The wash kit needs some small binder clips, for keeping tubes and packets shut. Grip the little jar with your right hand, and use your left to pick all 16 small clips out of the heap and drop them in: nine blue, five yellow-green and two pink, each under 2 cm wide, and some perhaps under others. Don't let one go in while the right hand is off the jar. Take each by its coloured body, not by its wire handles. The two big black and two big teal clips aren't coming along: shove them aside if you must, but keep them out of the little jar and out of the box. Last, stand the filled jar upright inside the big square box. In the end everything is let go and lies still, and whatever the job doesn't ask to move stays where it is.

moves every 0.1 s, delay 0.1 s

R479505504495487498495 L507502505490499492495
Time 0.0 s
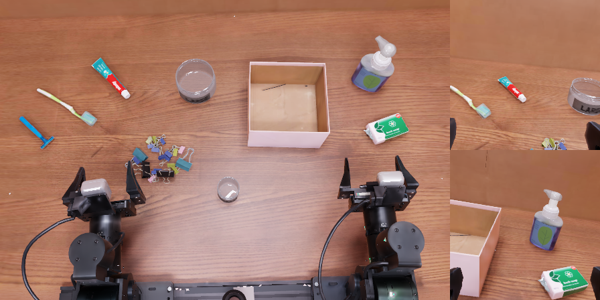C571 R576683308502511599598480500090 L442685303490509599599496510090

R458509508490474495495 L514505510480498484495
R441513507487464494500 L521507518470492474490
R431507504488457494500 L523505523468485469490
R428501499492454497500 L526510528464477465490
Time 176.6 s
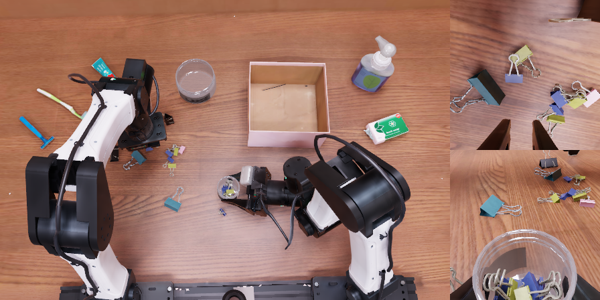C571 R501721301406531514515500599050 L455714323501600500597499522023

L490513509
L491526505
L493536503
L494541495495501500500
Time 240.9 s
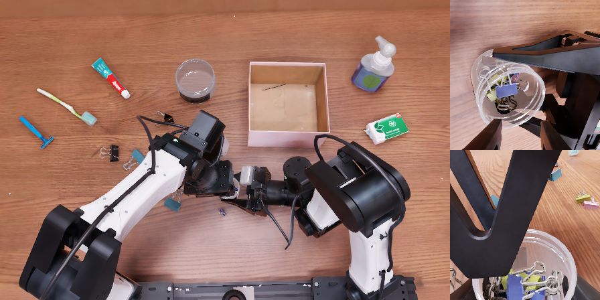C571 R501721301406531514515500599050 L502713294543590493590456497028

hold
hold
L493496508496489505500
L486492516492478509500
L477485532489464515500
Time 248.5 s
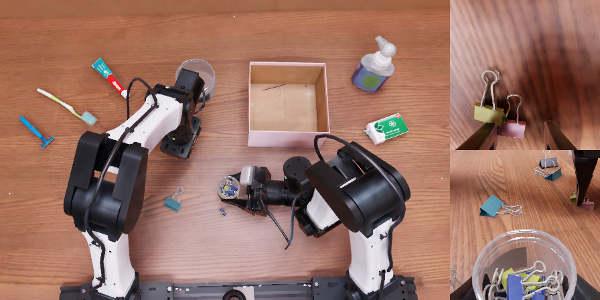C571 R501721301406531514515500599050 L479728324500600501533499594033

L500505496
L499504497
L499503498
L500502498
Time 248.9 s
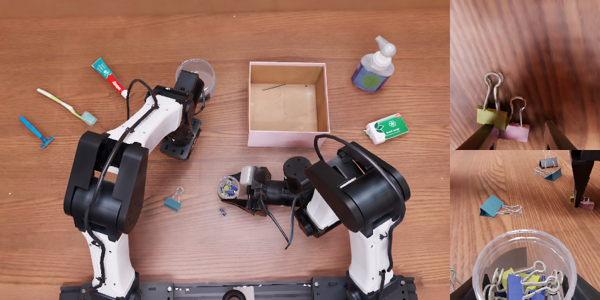C571 R501721301406531514515500599050 L479729324500600500534500594033

L500502498
L500502498
L500502498
L500502498
L500502498
L500502498
L500502498
L500502498
L500502498
L500502498499500500495
L499502498499500500495
L499502498499500500490
L499502497499500500490
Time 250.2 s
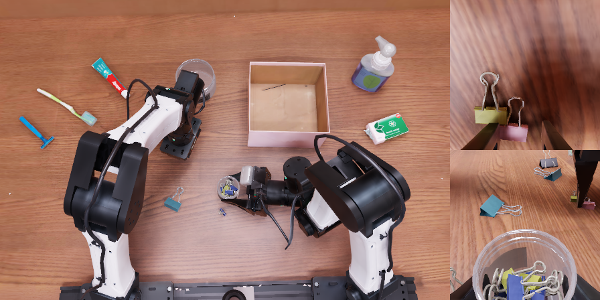C571 R501721301406531514515500599050 L479729324500600501534499594025

L499502497499500500490
L499502497499500500490
L499502497499500500492
L499502498499500500493
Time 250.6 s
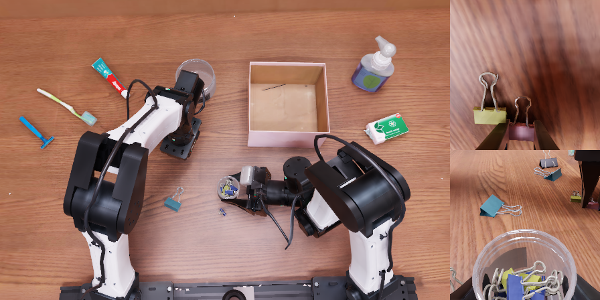C571 R501721301406531514515500599050 L479729324500600501534499594017

L499502497499500500495
L499502497499500500495
L501495503499500500505
L503488509
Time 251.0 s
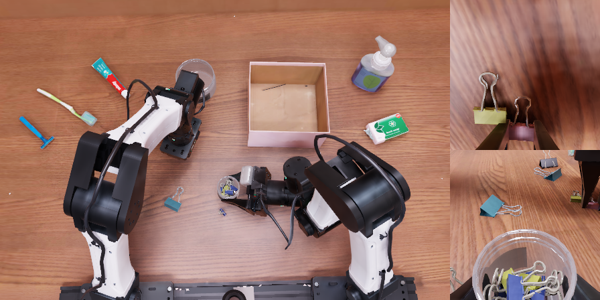C571 R501721301406531514515500599050 L479729324500600501534499594017

L504477510
L506468514
L508461510505500498500
L510457506507500498500
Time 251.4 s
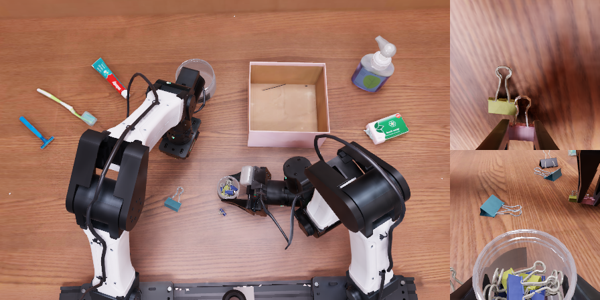C571 R501721301406531514515500599050 L478725321497600492534508594017

L510459503508500497500
L510461505510500496500
L508468507509499497500
L506477505507498497500
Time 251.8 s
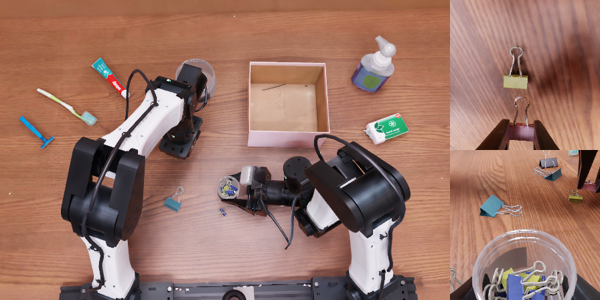C571 R501721301406531514515500599050 L479720320498600496536505593017

L505481505505498498500
L505481506506498498500
L505481508506498498500
L505481508506498498500
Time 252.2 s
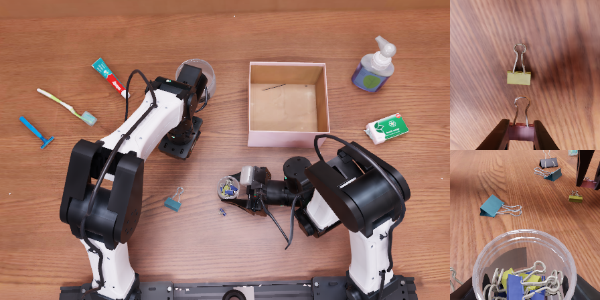C571 R501721301406531514515500599050 L479719320498600495536505593017

L505483508506498498500
L504487507504499498500
L503492506503499499500
L502496504
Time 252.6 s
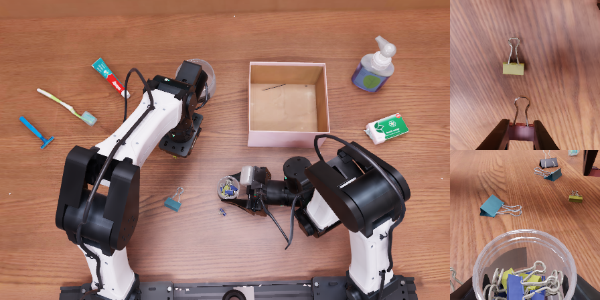C571 R501721301406531514515500599050 L480716321499600500534501594017

L501498502
L500498502
hold
hold
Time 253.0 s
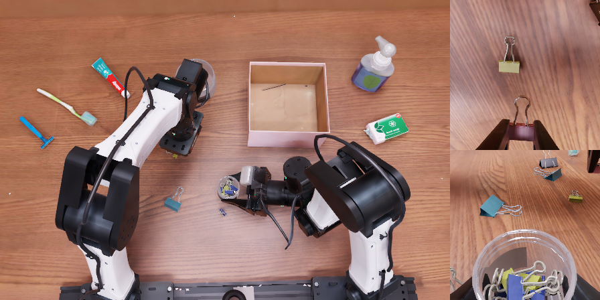C571 R501721301406531514515500599050 L481715322500600500534500594017

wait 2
L509496491499499494500
L518491481498497489500
L532487463496496482500
L542488448494494478500
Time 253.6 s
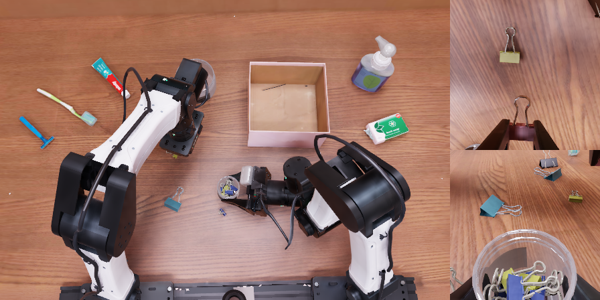C571 R501721301406531514515500599050 L484711318506600502533496594017

L550492441492493475500
L553496441490492474500
L549503451488492476500
L543509461487493479500
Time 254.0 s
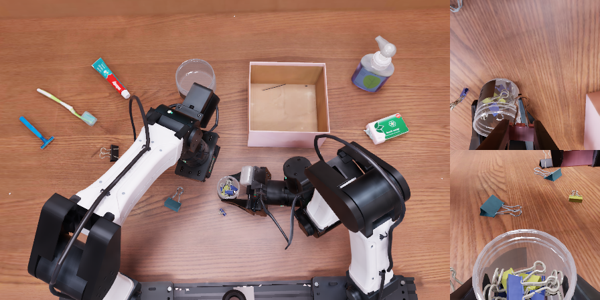C571 R501721301406531514515500599050 L502706302533594501526490596017

L527515474488494486500
L513517481490496492500
L504514487492497496500
L502511489494499498500
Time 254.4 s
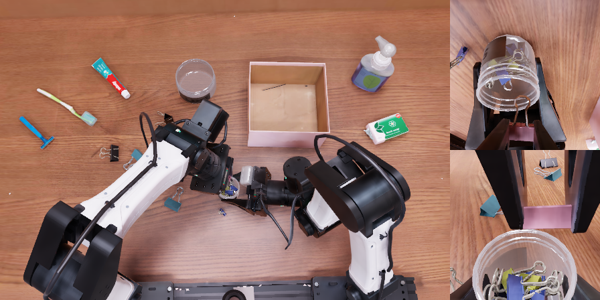C571 R501721301406531514515500599050 L507708299541591498522492597017

L501510491495499499500
L501510491495500499500
L501510491495500499500
L501510491495500499500
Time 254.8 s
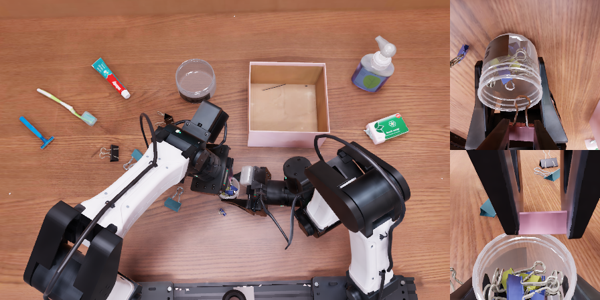C571 R501721301406531514515500599050 L507708298542591497521493598017

L501508493496500499500
L501506496
L500505497
L500504498
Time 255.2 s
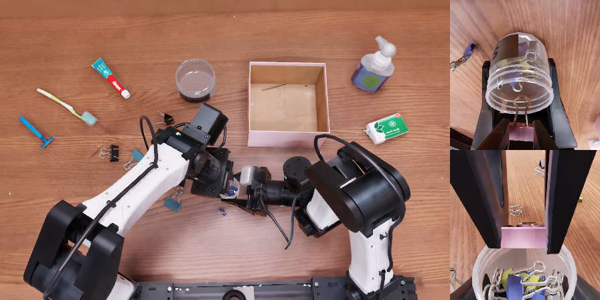C571 R501721301406531514515500599050 L507709297543590495521495598017

L499504499
L499503500
hold
hold
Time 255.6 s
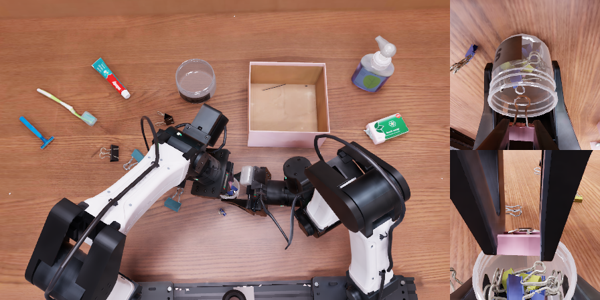C571 R501721301406531514515500599050 L507710296543590494521496598017

hold
hold
L500500501500500501514
L500500501500500500511
L500500501500500500505
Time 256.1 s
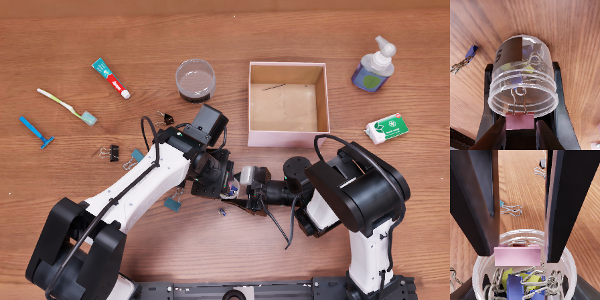C571 R501721301406531514515500599050 L507710296542590494521497598029

hold
hold
hold
L488494509502502505500
L476488518503503511500
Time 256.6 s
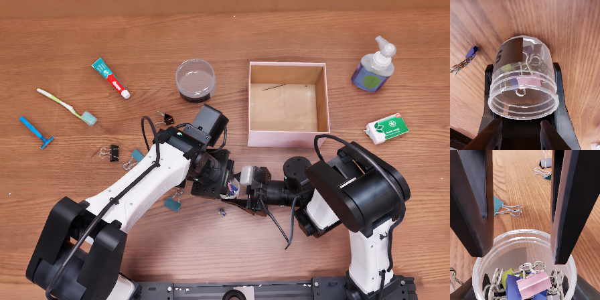C571 R501721301406531514515500599050 L507710296542591493521498598028

L459482536507506516505
L446479551511508520505
L436484557512510522500
L431489557512512524500
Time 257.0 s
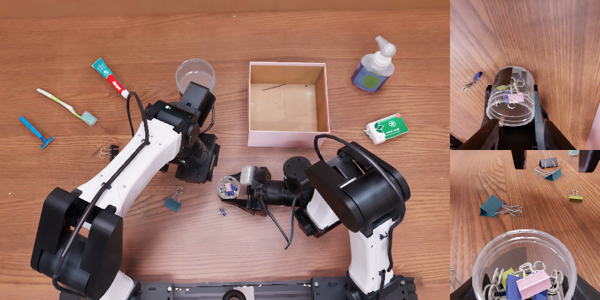C571 R501721301406531514515500599050 L490705309523597494524500597032

L438495548510513524500
L446498539508512523500
L465515524505510517500
L478530514504507511500
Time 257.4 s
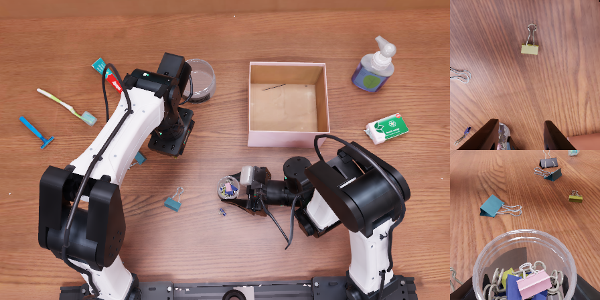C571 R501721301406531514515500599050 L477706319506600498532500595032

L487531506502504507500
L489528497498503505500
L491515498499502504500
L492507499500502503500
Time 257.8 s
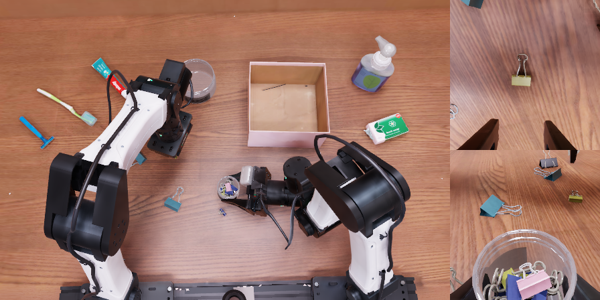C571 R501721301406531514515500599050 L475715320503600499535500594032

L492503500500501503500
L492502501500501503500
L492502501500501503500
L492502501500501503500
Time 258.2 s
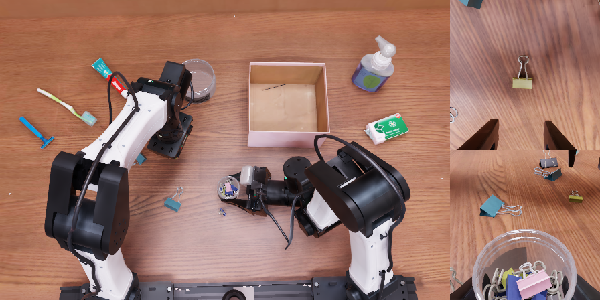C571 R501721301406531514515500599050 L475715320502600499535500594032

L493502500
L495501500
L498501499
hold
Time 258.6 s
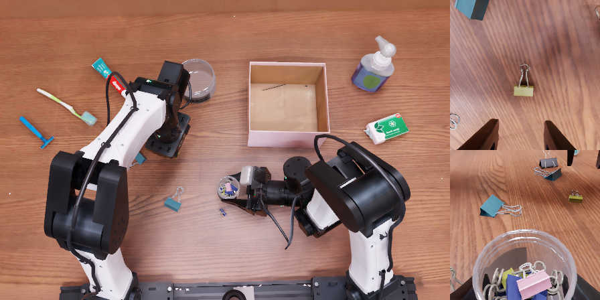C571 R501721301406531514515500599050 L473716321500600500536500593032

hold
hold
R498493502 L501510499
R496486503 L502519499
R502482503 L501523499
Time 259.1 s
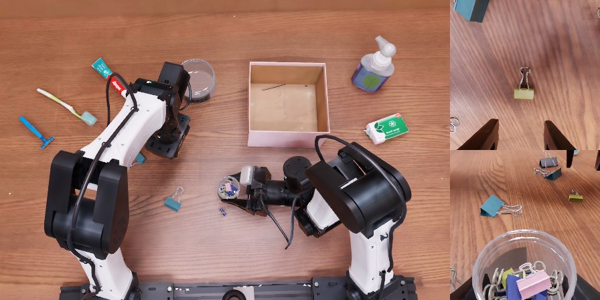C571 R501721301406533513515503599050 L473719321500600500536500593032

R509478503503501501500 L501521498
R523480502504502502500 L501516499
R536483499504502502500 L502513500
R545490496503501501500 L502510500
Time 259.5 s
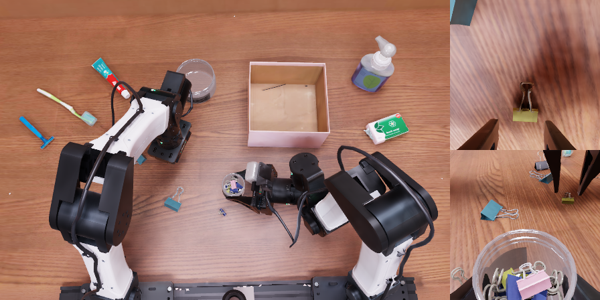C571 R508716302407533518520504598050 L473725320500600499536501593032

R547491494504500502500 L502509500
R544494494506498503500 L502508500
R540497493508496503500 L502507500
R528501493509495504500 L502505500
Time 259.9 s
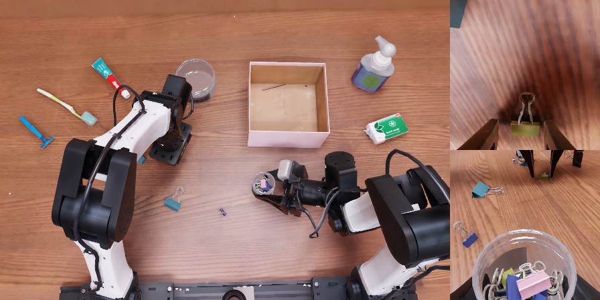C571 R525719302410537522528510596050 L473728320500600499536501593032

R517502495512495504500 L502504501
R506505494509494504500 L502502501
R501506493506495503500 L502502501
R499501494504496503500 L502502501
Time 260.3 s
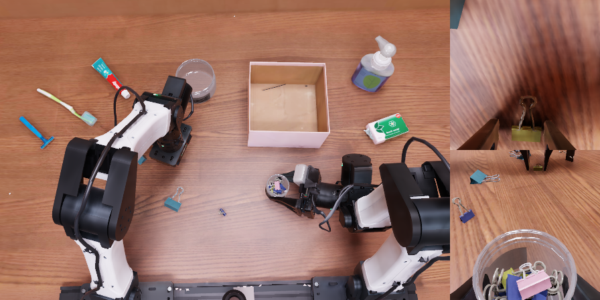C571 R529721302408533523525502597050 L473729320500600499536501593032

R500499495502497502500 L502502501
R500499495 L502502501
R500499495 L502502501
R500499496 L502502501
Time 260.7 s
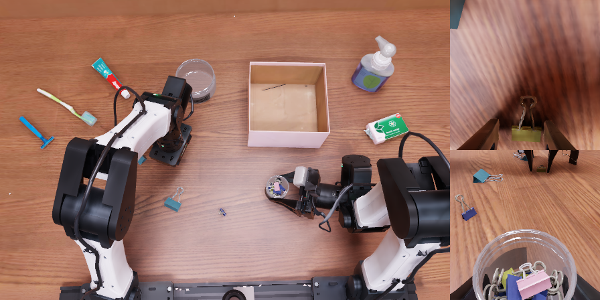C571 R529721302408532523524500597050 L473729320500600499536501593032

R500499496 L502502501
R500499496 L502502501
R500499496 L502502501
R500500498 L502502501
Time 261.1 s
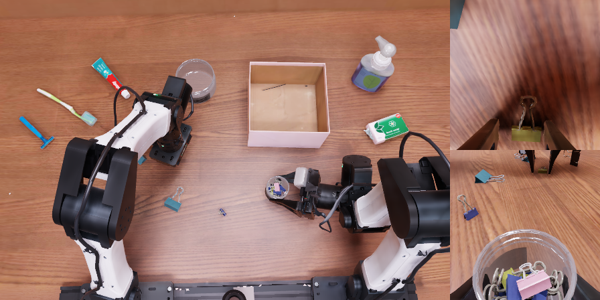C571 R529720301408531522523500597050 L473729320500600499536501593032

L502502501
L502502501
L502502501
L502502501
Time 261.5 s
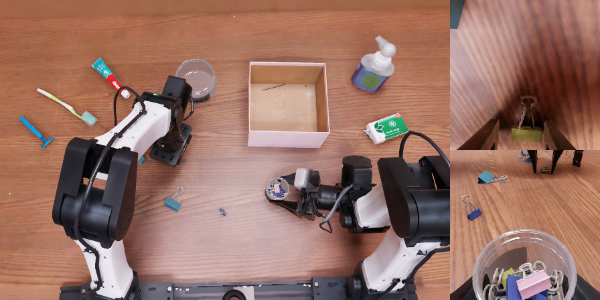C571 R529720301407531521523500597050 L473729320500600499536501593032

L502502501501500500495
L502502501501500500495
L501502500500500500490
L500502499500500500490
L500502498499500500490
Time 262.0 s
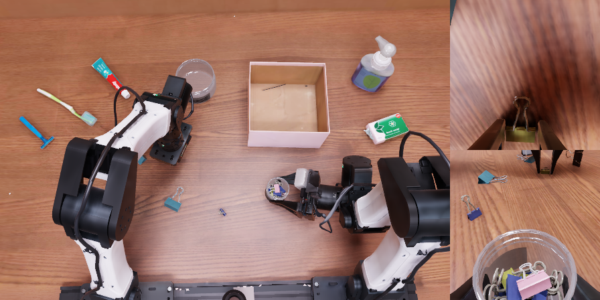C571 R529720301407531521523500597050 L473729321500600501536499593020

L500502497499500500491
L500502497499500500493
L500502496499500500495
L499502497499499500495
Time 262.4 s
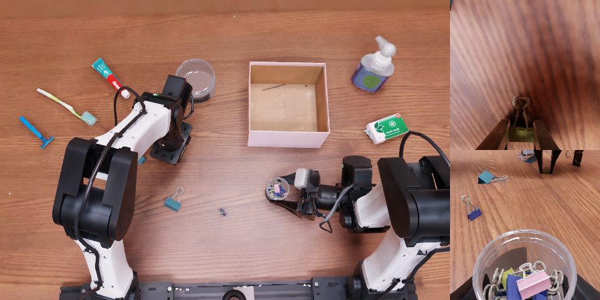C571 R529720301407531521523500597050 L473729321500600501536499593018

L501495503499499500505
L503488509
L504477510
L505468514
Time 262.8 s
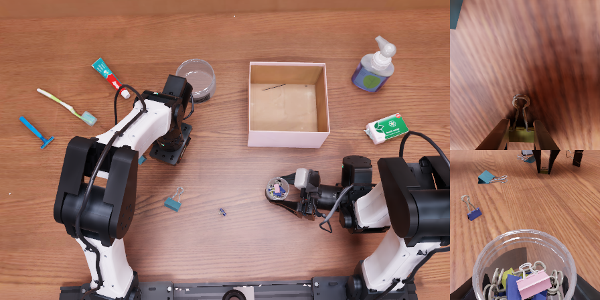C571 R529720301407531521523500597050 L473727319499600495536505593018

L508461512505500498500
L511457509507500498500
L512460506508500498500
L513462507510499497500
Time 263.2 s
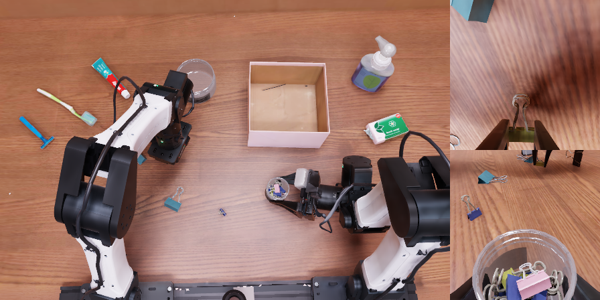C571 R529720301407531521523500597050 L473723317498600491537509593018

L510469510510499497500
L508475511509498497500
L506479510508499498500
L506480509507499498500
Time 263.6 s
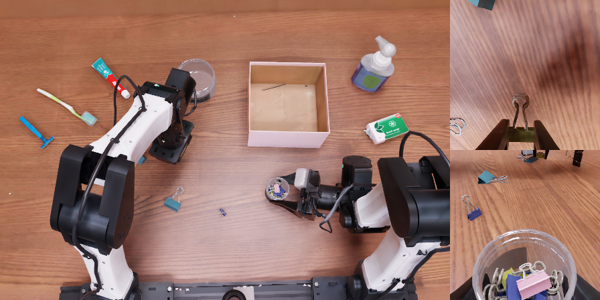C571 R529720301407531521523500597050 L474720317498600494536506593018

L506480509507499498500
L506480509507499498500
L506482509506499498500
L504487508505499498500
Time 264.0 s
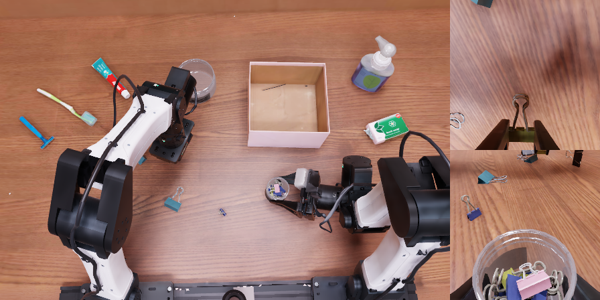C571 R529720301407531521523500597050 L475717318499600498536502593018

L502493505
L501497502
L501499502
L501499502
